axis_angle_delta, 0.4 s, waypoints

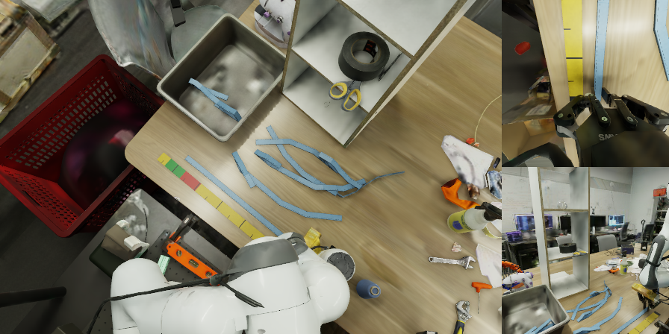R 369 -268 17, 0 0 -100, 100 0 0, 19. Camera 224 -94 1320, 19 15 -97, 64 -77 1

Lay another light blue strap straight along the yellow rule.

position: 0.0 0.8 1.2; rotation: 0.66 0.75 0.01 0.3; gripper: 3.5
